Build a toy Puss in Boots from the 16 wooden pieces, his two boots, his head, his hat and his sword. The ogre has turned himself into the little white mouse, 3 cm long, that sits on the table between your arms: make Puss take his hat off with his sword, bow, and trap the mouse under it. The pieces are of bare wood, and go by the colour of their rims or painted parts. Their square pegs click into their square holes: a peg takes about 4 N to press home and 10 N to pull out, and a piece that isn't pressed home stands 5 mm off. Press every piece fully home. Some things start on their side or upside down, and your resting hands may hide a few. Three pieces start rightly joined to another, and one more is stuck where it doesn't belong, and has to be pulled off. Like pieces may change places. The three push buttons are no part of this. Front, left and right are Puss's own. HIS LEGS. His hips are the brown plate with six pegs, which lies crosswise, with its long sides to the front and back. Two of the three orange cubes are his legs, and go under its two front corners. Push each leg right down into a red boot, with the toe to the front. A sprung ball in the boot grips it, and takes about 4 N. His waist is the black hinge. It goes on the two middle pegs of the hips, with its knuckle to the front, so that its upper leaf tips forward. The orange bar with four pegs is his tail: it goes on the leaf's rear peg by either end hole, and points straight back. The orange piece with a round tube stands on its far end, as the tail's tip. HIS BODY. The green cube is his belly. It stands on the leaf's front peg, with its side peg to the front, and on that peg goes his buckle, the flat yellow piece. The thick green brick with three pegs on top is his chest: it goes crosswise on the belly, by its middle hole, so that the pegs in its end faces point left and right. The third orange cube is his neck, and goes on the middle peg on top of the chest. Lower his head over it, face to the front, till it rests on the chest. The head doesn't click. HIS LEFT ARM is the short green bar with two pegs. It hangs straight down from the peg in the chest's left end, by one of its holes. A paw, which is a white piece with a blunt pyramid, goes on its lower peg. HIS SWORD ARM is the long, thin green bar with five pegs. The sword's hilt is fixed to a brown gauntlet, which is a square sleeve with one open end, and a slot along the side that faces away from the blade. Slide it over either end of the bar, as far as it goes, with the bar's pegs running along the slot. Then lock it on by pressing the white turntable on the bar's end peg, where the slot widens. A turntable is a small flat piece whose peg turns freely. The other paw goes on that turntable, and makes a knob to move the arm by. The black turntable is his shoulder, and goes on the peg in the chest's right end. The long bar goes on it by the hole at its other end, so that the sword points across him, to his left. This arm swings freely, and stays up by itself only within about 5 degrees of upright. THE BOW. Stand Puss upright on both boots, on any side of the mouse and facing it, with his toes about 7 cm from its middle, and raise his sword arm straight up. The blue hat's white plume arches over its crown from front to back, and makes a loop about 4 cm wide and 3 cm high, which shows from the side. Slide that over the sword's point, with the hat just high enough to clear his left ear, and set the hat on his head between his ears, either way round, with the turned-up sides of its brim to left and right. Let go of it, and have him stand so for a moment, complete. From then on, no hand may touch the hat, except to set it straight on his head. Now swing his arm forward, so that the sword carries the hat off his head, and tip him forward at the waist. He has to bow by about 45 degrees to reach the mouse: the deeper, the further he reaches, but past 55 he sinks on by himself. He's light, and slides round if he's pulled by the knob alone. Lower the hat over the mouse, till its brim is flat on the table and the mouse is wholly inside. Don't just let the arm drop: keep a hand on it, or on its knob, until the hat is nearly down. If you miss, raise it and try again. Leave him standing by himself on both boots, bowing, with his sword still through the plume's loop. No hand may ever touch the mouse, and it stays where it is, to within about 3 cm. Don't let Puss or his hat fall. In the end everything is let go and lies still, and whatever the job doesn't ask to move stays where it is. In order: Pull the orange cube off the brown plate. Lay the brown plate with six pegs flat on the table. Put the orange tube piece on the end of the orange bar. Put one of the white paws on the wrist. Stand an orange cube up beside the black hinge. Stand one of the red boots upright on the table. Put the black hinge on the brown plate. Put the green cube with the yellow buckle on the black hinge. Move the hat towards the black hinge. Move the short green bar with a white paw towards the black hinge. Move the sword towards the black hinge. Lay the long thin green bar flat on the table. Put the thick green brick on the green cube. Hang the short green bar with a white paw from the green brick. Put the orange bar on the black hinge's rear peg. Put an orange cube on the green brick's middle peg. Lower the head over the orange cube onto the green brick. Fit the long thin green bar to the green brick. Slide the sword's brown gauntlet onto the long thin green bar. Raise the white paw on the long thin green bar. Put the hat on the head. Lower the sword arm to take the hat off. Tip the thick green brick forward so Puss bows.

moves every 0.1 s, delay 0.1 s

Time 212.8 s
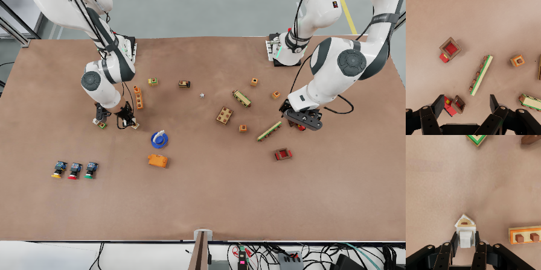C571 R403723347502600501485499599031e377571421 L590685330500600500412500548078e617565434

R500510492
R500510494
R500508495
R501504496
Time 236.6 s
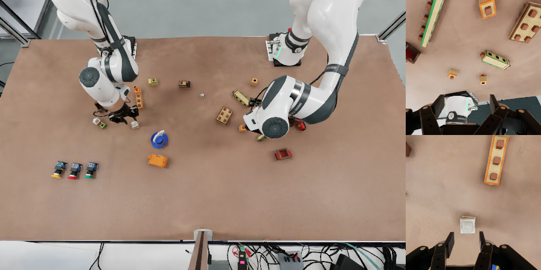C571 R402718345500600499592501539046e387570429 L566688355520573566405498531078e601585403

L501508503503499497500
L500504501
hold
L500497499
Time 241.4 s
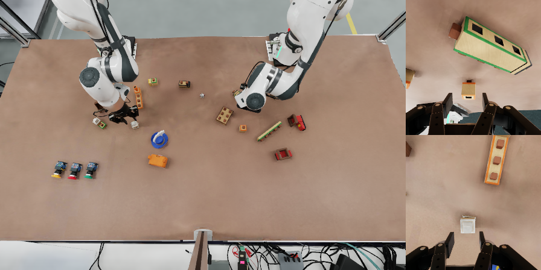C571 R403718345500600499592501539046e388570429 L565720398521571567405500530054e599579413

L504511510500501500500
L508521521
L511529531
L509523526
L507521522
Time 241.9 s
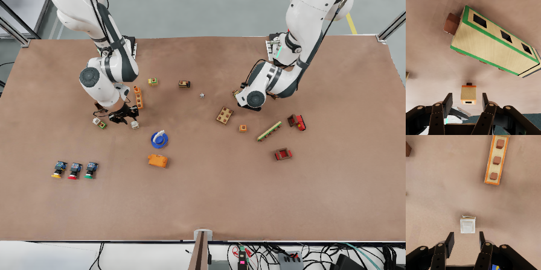C571 R403718345500600499592501539046e388570429 L568726405521572567404500529054e598579413

L505519517
L502517513
L501516511
L500514509
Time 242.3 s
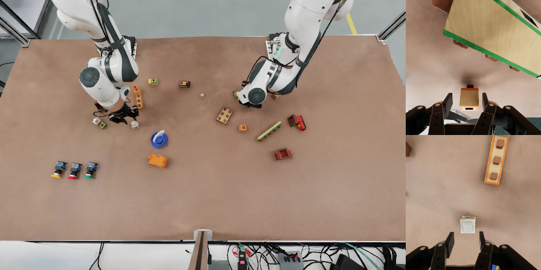C571 R402718345500600499592501539046e388570429 L570729409521572566404501529054e598579413

L499513506
L498511504
L497510503501503501500
L497508502501503501500
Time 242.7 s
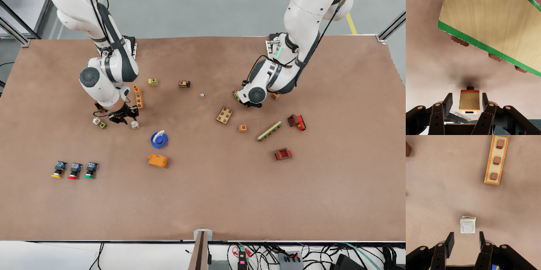C571 R402718345500600499592501539046e388570429 L571730410521572566404501529054e598579413

L497508502502503501500
L497507502502502500460
L498507501502502500460
L498507501502502500460
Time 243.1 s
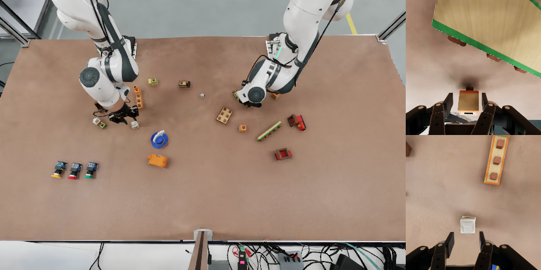C571 R402718345500600499592501539046e388570429 L570731411521572566404501530036e597579413

L497505499501502501465
L497505498501501501469
L497505498501501500469
L497505498501501500469
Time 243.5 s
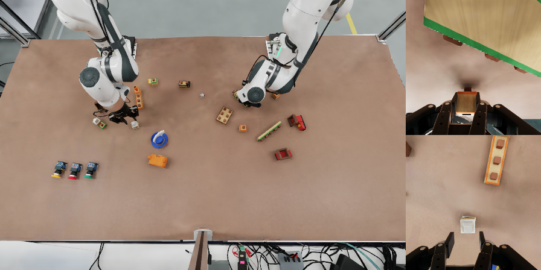C571 R402718345500600499592501539046e388570429 L570731411521572567405500530032e597580413

L497505498
L497505498
L498505498
L498505498
L498499498
L498493498
L498469498
L498445498
L499447498
L500456497
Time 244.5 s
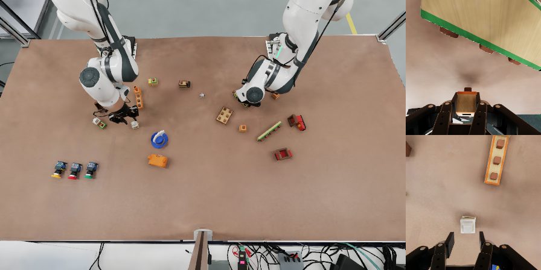C571 R402718345500600499592501539046e388570429 L569725411523570568405500532032e598578415

L502471499
L504483503
L505489505
L505492505
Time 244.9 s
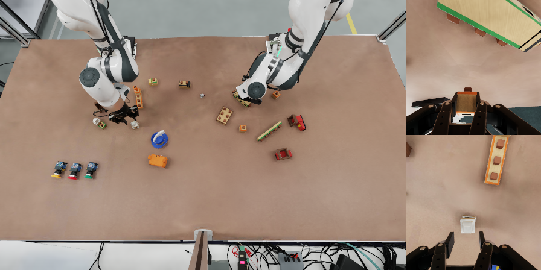C571 R402718345500600499592501539046e388570429 L569719410522571567405499532032e601574419

L503493502
L502494500
L501495499
L500498499
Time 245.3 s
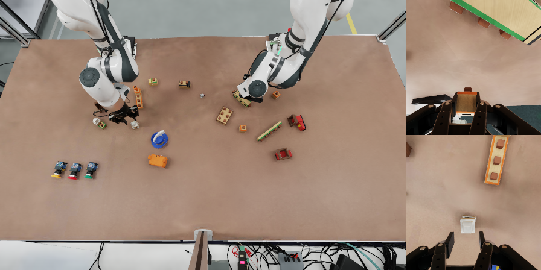C571 R402718345500600499592501539046e388570429 L570717411522571567405500532032e602573420

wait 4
L500502499
L500502499
L500502499
L500502499
L500502499
L489494496493500504490
L478487493485501508490
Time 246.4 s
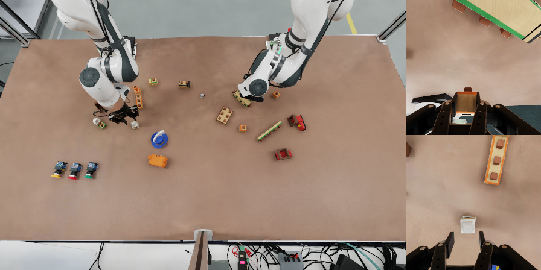C571 R402718345500600499592501539046e388570429 L569717411522572566405500531032e603572423

L465485491480502510490
L457481492478502510490
L460482495480502509490
L459487495482502509490
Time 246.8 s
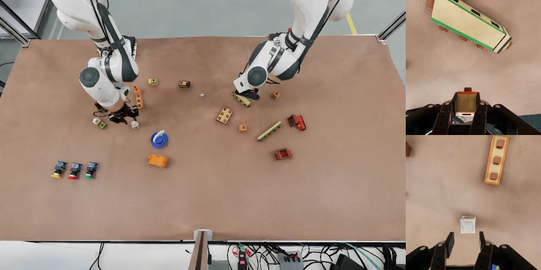C571 R402718345500600499592501539046e388570429 L558714407515584552405497532032e604569429

L459492493482502508490
L457495491483502508490
L454497491483502508490
L452498490483502508490
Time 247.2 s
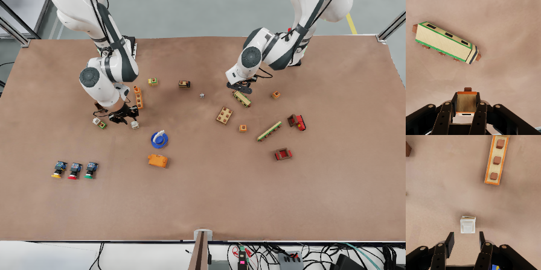C571 R402718345500600499592501539046e388570429 L545713404508593537406494534032e605567434

L452497490483503508490
L465497492487503505490
L465498490486503504490
L462500487485504504490
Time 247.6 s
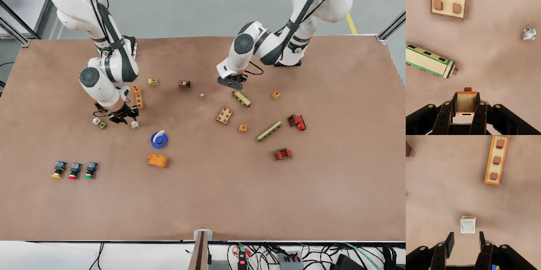C571 R402718345500600499592501539046e388570429 L533713402501597525406492534032e603567436

L454501485483504505490
L461503489487504504490
L457505489488504504490
L453507487487504505490
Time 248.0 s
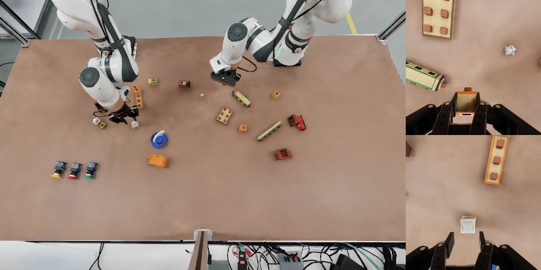C571 R402718345500600499592501539046e388570429 L523712399496599511407492537032e601568437

L447508484485504506490
L455508488488503504490
L454509488488503504490
L451509486487503505490
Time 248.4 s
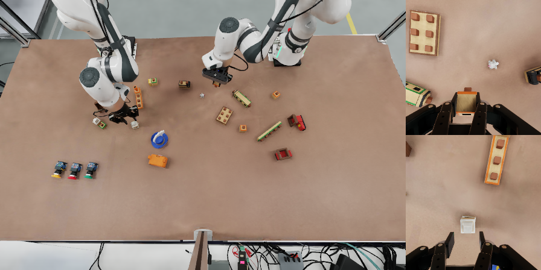C571 R402718345500600499592501539046e388570429 L512713396491600498408493539032e596570435

L446508483485504506490
L454508487488504504490
L453509488488504504490
L450510486486504505490
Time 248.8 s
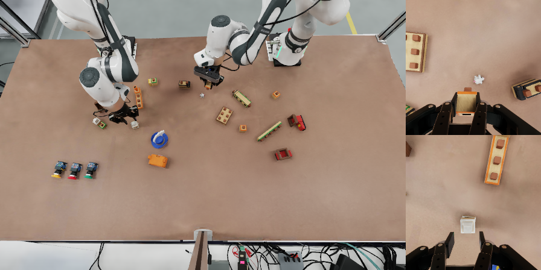C571 R402718345500600499592501539046e388570429 L500714393486598486409493541032e590573434

L445510484484503506490
L454510488487503505490
L452511489486504504490
L450512487485504505490
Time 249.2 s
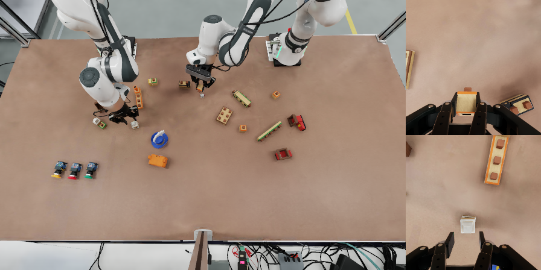C571 R402718345500600499592501539046e388570429 L489716390481595474409494542032e581578436

L445512484483504506490
L441514484481504506490
L440517485479505506490
L443517486480505506490
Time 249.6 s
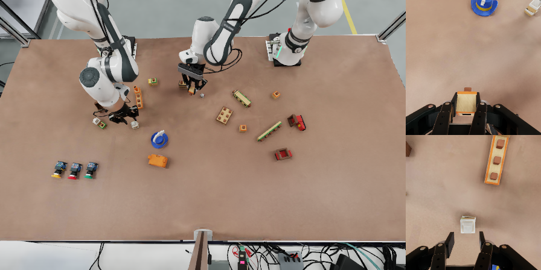C571 R402718345500600499592501539046e388570429 L476718386476588459410495543032e571584442

L449520488480505506490
L456521489481505505490
L463520490482505505490
L470517492485506503490
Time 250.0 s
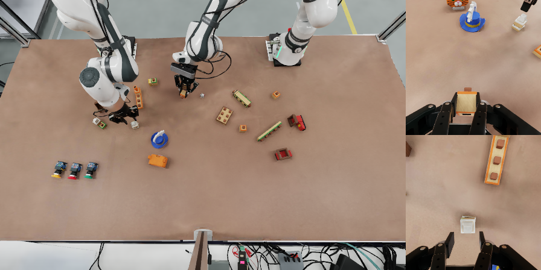C571 R402718345500600499592501539046e388570429 L466722384471578445410497544032e561594451

L478516494489506502490
L484515495493505501490
L489513495496505500490
L492510496497504500490
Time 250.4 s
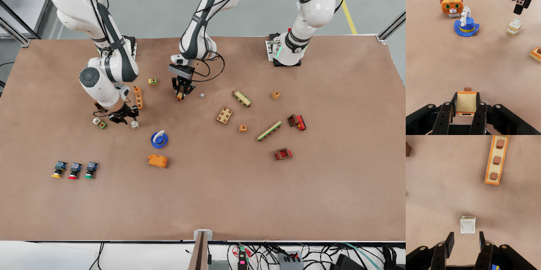C571 R402718345500600499592501539046e388570429 L462726383469574440411499545032e555601457

L493509497497504499490
L493510498497504499490
L493510499497505499490
L493511499498504500490
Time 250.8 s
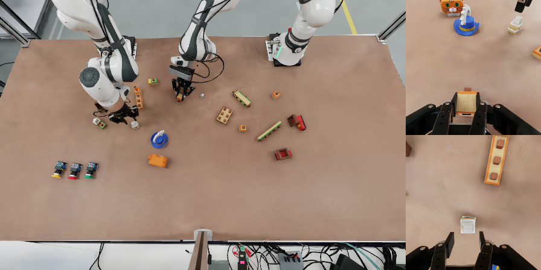C571 R402718345500600499592501539046e388570429 L462728383469573440411499545032e554603457

L493511499498504500490
L493511499498504500490
L493509499497505499490
L493507499497505499490
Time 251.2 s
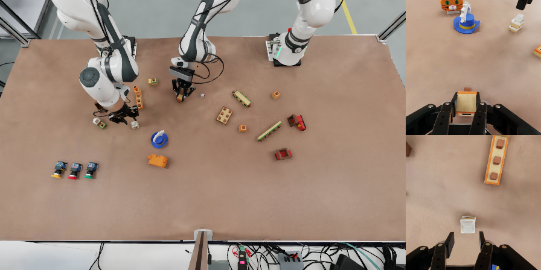C571 R402718345500600499592501539046e388570429 L462729383469574440410498545032e554604458

L493506499497505499490
L493505499497504499490
L493504499497504499490
L494504499498504500490
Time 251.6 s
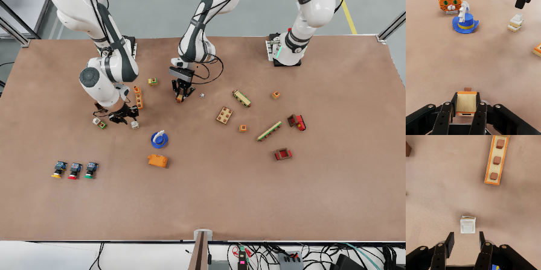C571 R402718345500600499592501539046e388570429 L461730383468573440411499546032e553605458

L496504499
L498503499
L500502500
L501502501
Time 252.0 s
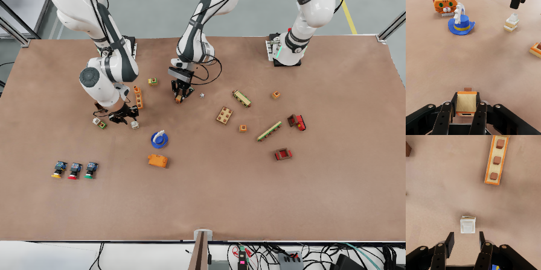C571 R402718345500600499592501539046e388570429 L460730382466572439413500549032e553606458

L502502501
L502502501
L502502501
L502502501
L502502501
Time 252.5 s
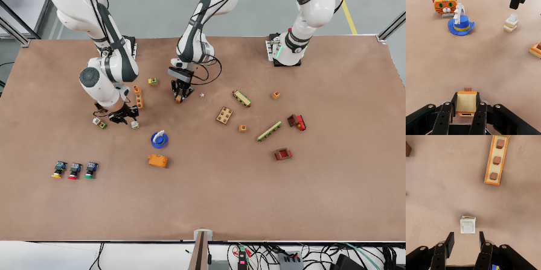C571 R402718345500600499592501539046e388570429 L460730382466572439413500549032e552607458

L502502501
L502502501
L502502501500499499514
L502502501500499499514
L502502501500499499514
L501502501500499499508
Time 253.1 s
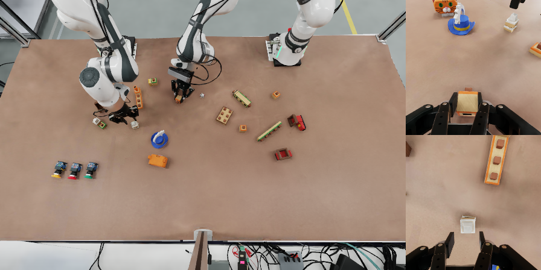C571 R402718345500600499592501539046e388570429 L460731382467572439413500549046e552607458

L500497500
L498493499
L498493499
L498493499
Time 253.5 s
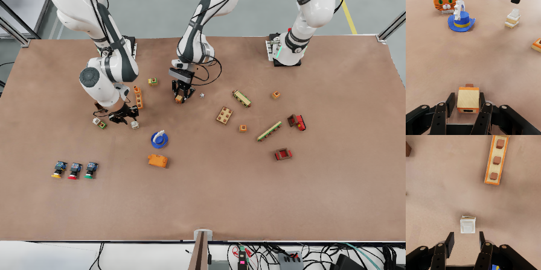C571 R402718345500600499592501539046e388570429 L461732383467572439413501548046e552607458

L498494500
L499494500
L500496500
L503493503
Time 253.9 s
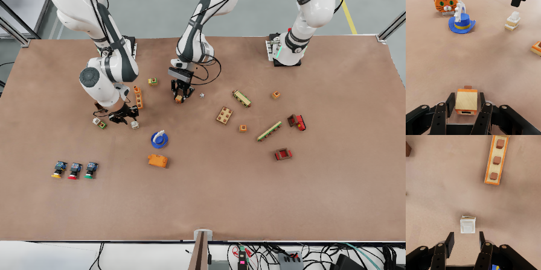C571 R402718345500600499592501539046e388570429 L460731383467572439412500547046e552607458

L506490507
L514479518
L521468529
L536467527503503492531
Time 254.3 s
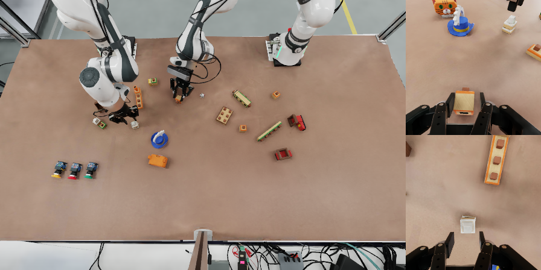C571 R402718345500600499592501539046e388570429 L460727385466572439412499548046e555602458

L548469521505505485531
L546478513506504485529
L550485502507504485516
L552491496508505486500
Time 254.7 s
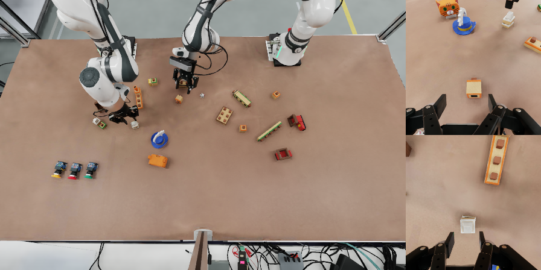C571 R402718345500600499592501539046e388570429 L469719390474578443415509552077e563591455

L555495493508505486500
L545498495506504489500
L545498495506504490500
L545498495506504489500
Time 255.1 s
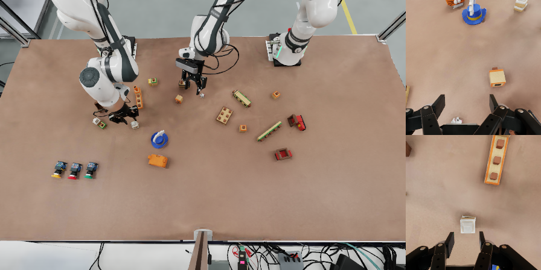C571 R402718345500600499592501539046e388570429 L482717386481584449419517557076e571583448

L549498494506505488500
L541497495505504490500
L543496494506503491500
L545496493506503491500
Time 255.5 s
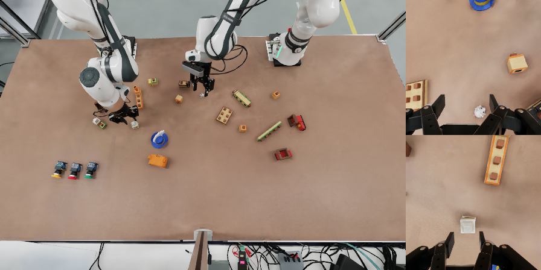C571 R402718345500600499592501539046e388570429 L494717383489588454424523561076e577579444

L549497492506504490500
L541497493505503492500
L542497493506503492500
L543497492506504491500
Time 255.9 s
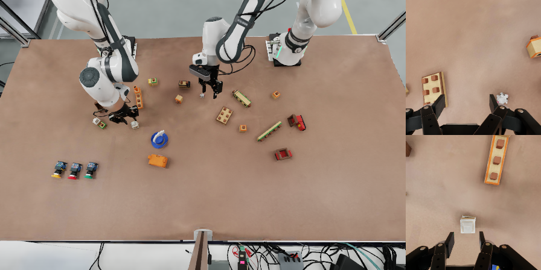C571 R402718345500600499592501539046e388570429 L506716380496591459429527565076e583575441

L547497491507505490500
L539498492506503493500
L540497492506503493500
L541497491506503492500
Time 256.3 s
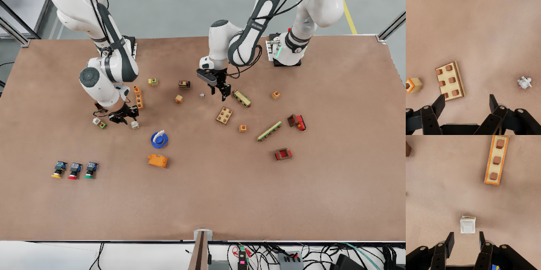C571 R402718345500600499592501539046e388570429 L518716376504593464435530570076e589573438

L545498490506504491500
L537498492505503493500
L538498491506503494500
L540498491506504493500
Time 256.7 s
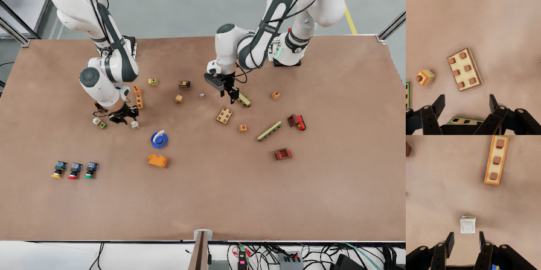C571 R402718345500600499592501539046e388570429 L530715372511595469442531575076e593571437

L545498489507504492500
L537497491505503494500
L537497491506503494500
L539497490506503494500
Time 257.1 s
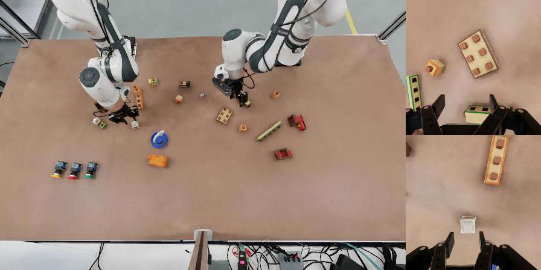C571 R402718345500600499592501539046e388570429 L542715368518595475448531580076e597570435

L543498488507504493500
L535498490505502494500
L537499489506502494500
L539499488506503494500
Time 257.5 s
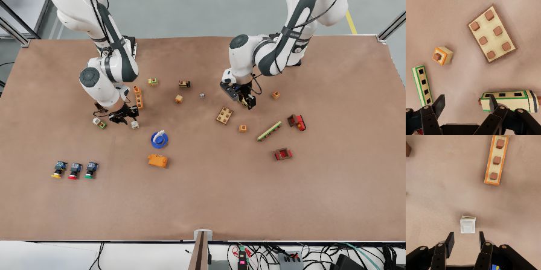C571 R402718345500600499592501539046e388570429 L554715365525595480454530584076e600569434

L544499485507504493500
L537498487505503494500
L538498486506502494500
L539499486507503494500
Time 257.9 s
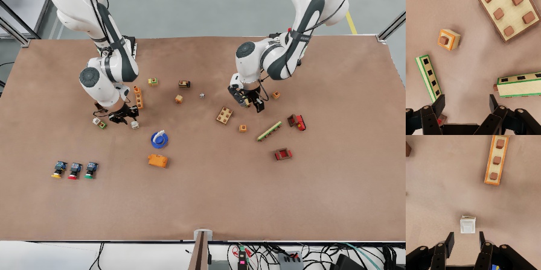C571 R402718345500600499592501539046e388570429 L565715361532594486461527588076e601569432

L543499484507503493500
L535499484505502494500
L535499482506502494500
L536500481506503493500
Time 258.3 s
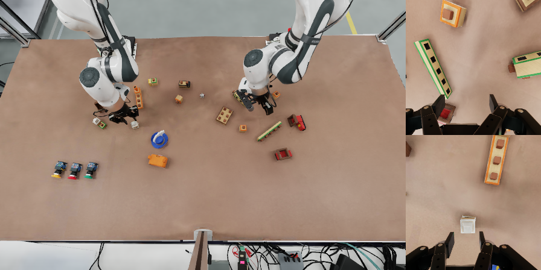C571 R402718345500600499592501539046e388570429 L578715359538592492466522592076e603569430

L541501478507504492500
L534502479506503493500
L536505477507503492500
L536507476507504491500
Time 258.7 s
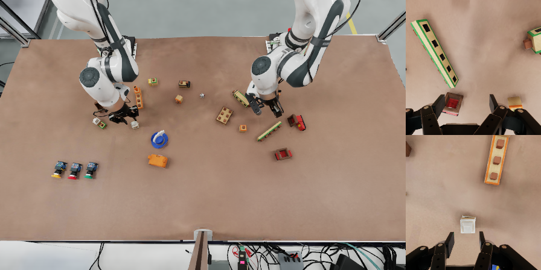C571 R402718345500600499592501539046e388570429 L589714356544590498472516595076e604569428

L536509475507504490500
L534510475506503491500
L524509478504502493500
L520510480504502493500
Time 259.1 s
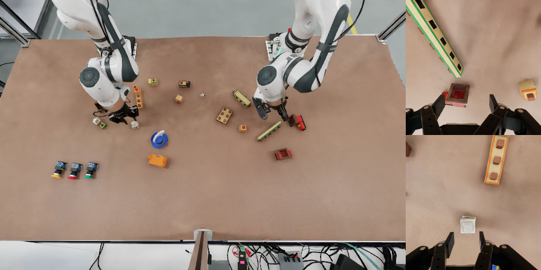C571 R402718345500600499592501539046e388570429 L598715353550587504477509597076e603571425

L518509481504502493500
L517509482504502493500
L516509482503502493500
L515509483502501494500
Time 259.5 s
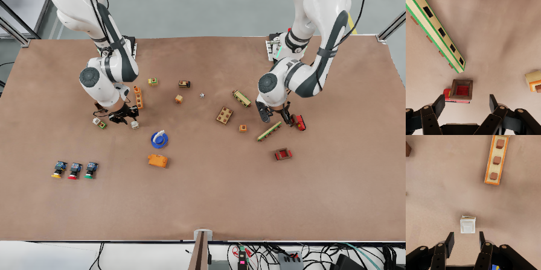C571 R402718345500600499592501539046e388570429 L603716352554584507480504598076e602573422

L514508484502501494500
L514508484502501494500
L514507484502501495500
L512507484501501495500
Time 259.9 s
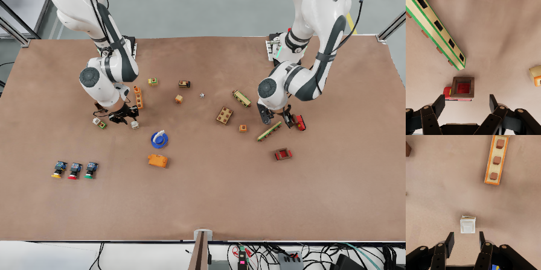C571 R402718345500600499592501539046e388570429 L605717351557582510482501598076e600574420

L510506485500501496500
L507506486499500497500
L506505486498500497500
L506504486498500497500
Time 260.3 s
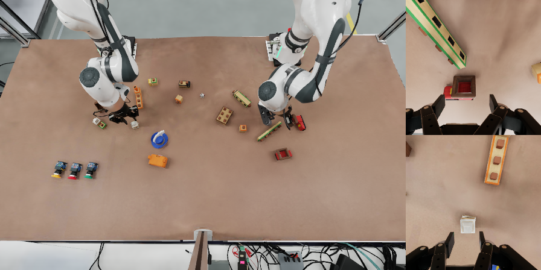C571 R402718345500600499592501539046e388570429 L607717351558581511483499599076e599575419

L506504487498500497500
L505504488498500497500
L504504491
L502502494
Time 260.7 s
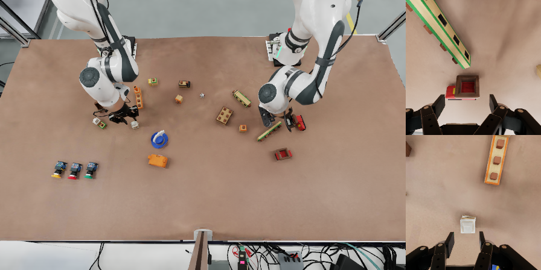C571 R402718345500600499592501539046e388570429 L608718348559580511482500598076e598576418

L500500497
L500499499
L499498500
L499498501
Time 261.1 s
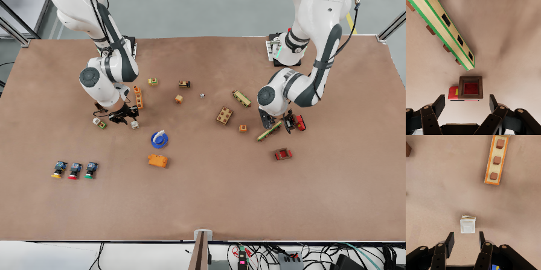C571 R402718345500600499592501539046e388570429 L608719347560579510483501599076e597577417

L499498501
L500498502
L500499502
L500499502
